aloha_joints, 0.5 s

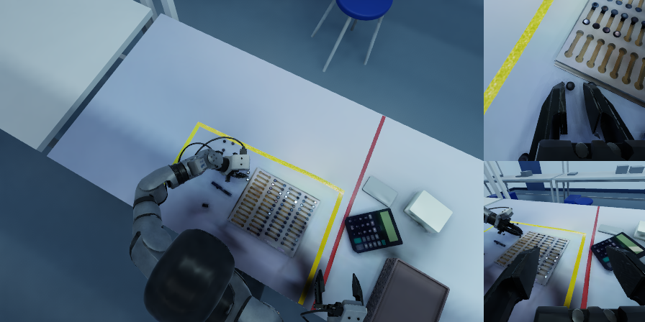R joints 15 -16 -71 -39 24 49 81, 168 -276 197, 88 40 -25, 39 -92 -7, 80. L joints -50 49 -52 19 -35 23 -35, 336 77 12, 30 -64 -71, -89 -45 2, 21. Camera 104 -38 964, 26 15 -95, 50 -87 0
[-0.874, 0.847, -0.916, 0.330, -0.609, 0.397, -0.614, 0.26, 0.261, -0.274, -1.243, -0.679, 0.422, 0.850, 1.407, 1.00]

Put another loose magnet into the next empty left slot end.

[-0.875, 0.847, -0.913, 0.345, -0.608, 0.391, -0.616, 0.27, 0.261, -0.274, -1.243, -0.679, 0.422, 0.850, 1.407, 1.00]
